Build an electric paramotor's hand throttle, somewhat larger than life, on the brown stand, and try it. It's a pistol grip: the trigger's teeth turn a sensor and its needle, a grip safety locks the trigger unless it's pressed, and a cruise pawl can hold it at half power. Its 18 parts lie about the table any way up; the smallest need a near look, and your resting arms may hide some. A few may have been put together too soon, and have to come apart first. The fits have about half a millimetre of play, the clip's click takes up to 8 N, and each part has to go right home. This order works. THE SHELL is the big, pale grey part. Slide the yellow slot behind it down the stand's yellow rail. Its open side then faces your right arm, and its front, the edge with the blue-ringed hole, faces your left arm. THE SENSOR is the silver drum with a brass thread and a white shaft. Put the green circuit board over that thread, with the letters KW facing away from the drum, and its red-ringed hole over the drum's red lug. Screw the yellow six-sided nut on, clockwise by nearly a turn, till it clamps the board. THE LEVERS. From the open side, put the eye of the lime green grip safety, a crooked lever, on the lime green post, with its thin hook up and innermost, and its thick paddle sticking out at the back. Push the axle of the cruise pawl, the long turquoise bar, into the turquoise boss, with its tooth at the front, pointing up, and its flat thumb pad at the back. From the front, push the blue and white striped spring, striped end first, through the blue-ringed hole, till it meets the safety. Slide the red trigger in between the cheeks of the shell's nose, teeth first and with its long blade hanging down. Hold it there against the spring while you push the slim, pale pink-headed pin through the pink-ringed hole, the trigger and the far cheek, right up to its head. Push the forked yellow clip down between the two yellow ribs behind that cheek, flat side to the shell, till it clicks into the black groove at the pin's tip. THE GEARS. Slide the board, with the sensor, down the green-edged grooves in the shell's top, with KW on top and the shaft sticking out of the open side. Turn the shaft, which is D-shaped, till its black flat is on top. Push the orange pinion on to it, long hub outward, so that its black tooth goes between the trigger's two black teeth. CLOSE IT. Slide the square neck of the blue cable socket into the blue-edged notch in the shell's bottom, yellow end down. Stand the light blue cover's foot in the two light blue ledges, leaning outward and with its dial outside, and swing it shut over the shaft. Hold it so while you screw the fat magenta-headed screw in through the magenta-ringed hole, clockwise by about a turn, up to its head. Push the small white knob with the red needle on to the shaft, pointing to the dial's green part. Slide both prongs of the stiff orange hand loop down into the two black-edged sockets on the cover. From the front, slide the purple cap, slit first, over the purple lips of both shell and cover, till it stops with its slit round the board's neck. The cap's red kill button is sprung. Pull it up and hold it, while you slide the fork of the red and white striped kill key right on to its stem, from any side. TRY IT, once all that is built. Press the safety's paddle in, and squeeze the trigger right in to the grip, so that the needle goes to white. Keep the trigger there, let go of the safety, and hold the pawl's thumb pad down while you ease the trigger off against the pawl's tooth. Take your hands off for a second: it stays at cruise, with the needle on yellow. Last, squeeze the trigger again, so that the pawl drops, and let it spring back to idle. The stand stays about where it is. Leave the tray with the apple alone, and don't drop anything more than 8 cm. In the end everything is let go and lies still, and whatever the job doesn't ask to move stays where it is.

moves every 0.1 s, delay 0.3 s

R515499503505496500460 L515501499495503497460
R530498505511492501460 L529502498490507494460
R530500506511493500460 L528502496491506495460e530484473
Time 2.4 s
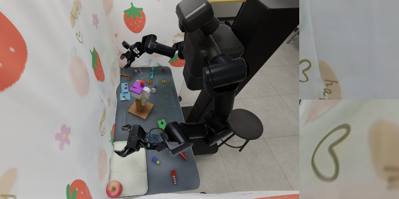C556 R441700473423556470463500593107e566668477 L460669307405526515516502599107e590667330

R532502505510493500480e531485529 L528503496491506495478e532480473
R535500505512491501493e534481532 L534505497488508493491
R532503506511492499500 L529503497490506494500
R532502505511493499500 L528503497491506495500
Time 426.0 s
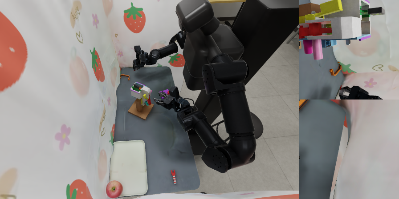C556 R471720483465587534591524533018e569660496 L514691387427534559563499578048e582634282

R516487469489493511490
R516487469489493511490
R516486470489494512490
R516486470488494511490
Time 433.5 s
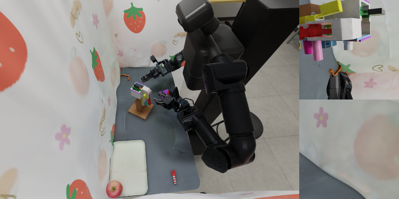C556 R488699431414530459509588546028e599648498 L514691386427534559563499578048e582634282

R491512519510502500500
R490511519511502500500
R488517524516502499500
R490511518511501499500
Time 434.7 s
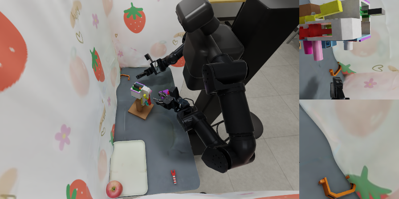C556 R476716456414549488517551584028e589652501 L514691386427534559563499578048e582634282

R485509516510502500500
R483507515510501500500
R479511520515502499500
R482506515511501500500
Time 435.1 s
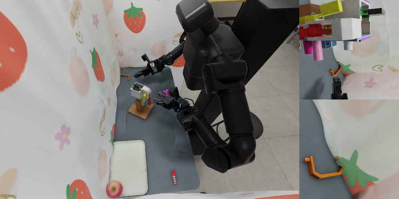C556 R470721464414551499520535592028e584654501 L514691386427534559563499578048e582634282

R482505512509501500500
R482509515512502499500
R481507514511502499500
R483506508507501500500
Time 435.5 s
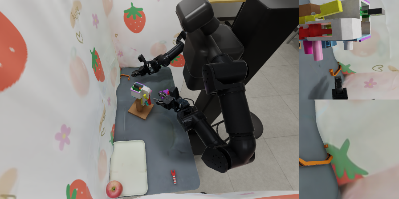C556 R463724470414551509522519596028e577656500 L514691386427534559563499578048e582634282

R486506505504500500500
R489506503502500500500
R490504503502500500500
R492503502
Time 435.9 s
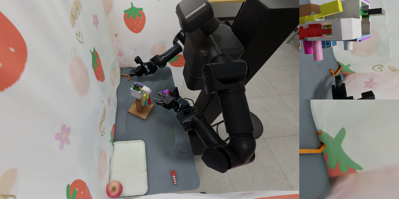C556 R457728476415550518524505597028e571659498 L514691386427534559563499578048e582634282

R493503502502500500500
R494504502
R494504501502501500500
R494503501
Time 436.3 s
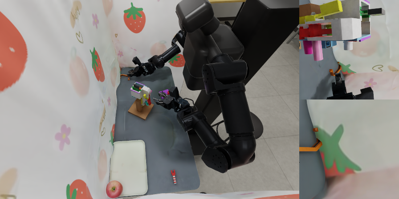C556 R454729477416550520524502597028e568660497 L514691386427534559563499578048e582634282

R496502500
R499500500
hold
hold
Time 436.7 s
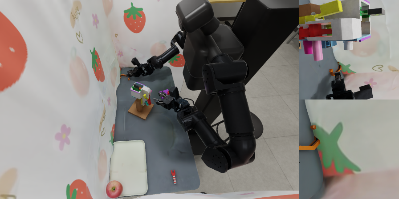C556 R451731478416549522525500597028e566661495 L514691386427534559563499578048e582634282

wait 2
R494504501
R490506503
R490503502
R491502501
R492503501
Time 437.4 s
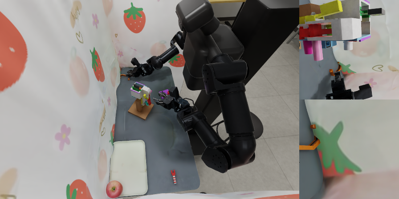C556 R450732478416550521525500597028e565661495 L514691386427534559563499578048e582634282

R492503501
R493502501
R493502500
R493503500
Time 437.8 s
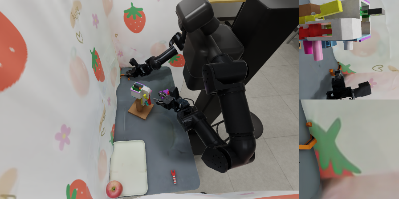C556 R447733479416550522525500597028e562662493 L514691386427534559563499578048e582634282

R493502500
R496501500
R498499500
hold
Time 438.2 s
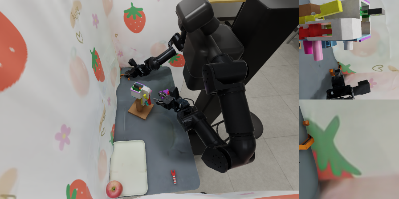C556 R445735480416550522525500597028e560663492 L514691386427534559563499578048e582634282

hold
R499500499500500500472
R499500499500500500472
R499500499500500500484
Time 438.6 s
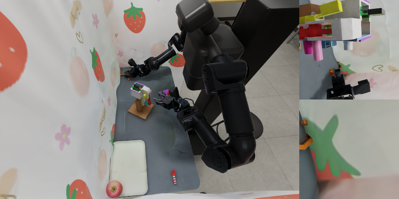C556 R444735480416549522525500597028e560663492 L514691386427534559563499578048e582634282

R500500500500500500494
R500500500500500500494
R500500500500500500494
hold
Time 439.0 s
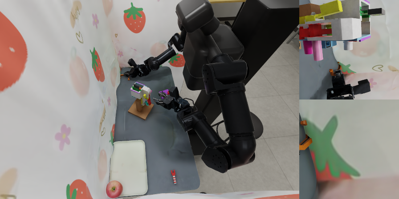C556 R444735480416549522525500597007e560663492 L514691386427534559563499578048e582635282

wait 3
R511491496499499500494 L503500500504498498480
R522482492499497501494 L506501499509496495480
R527482493499497501494 L508504499510495494486
R528487488498495502494 L509505499509495494500
R527489481496492503495 L509505500509496494500
R529491478496491503494 L509505499509496494500
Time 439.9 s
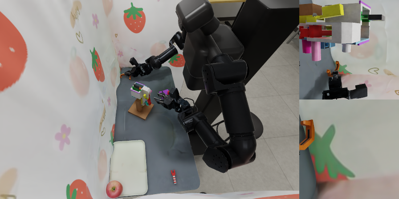C556 R449730477415549519523502597007e564661495 L515690386426531559560490580031e583635282

R520495487498494502494 L506503499506497496500
R520497485497494502495 L507503500506497496500
R522493479496492503494 L507503500508496495500
R528494474496491503494 L509504500509496494500
